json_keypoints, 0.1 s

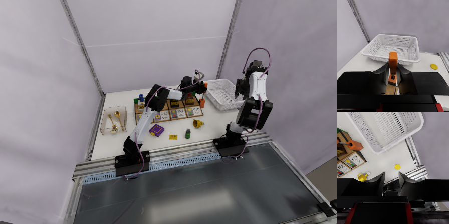R 180 -415 228, 50 -26 -82, -46 -89 0, 44. L 380 -267 190, 26 -97 3, -97 -26 0, 20. Camera -432 176 756, 72 -14 -68, -19 -98 0
{"right": {"points": [119.2, -383.9, 327.3, 194.3, -386.8, 228.5, 164.8, -443.3, 228.3]}, "left": {"points": [349.4, -151.5, 186.2, 360.8, -272.6, 190.4, 399.5, -262.3, 190.4]}}

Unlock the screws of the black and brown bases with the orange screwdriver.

{"right": {"points": [119.1, -383.9, 327.1, 194.3, -386.5, 228.3, 164.6, -443.5, 228.1]}, "left": {"points": [352.0, -150.9, 191.5, 372.9, -269.2, 198.4, 392.2, -264.1, 198.5]}}
